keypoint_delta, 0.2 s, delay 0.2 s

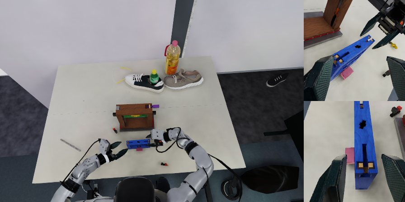R -16 932 255, -86 50 -7, -8 0 100, 38. L -140 882 214, 77 28 57, 63 -45 -63, 60. Camera 1035, 0 88 47, 100 -1 0

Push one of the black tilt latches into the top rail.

R521488502499498495498498504 L500500500497502503503498497
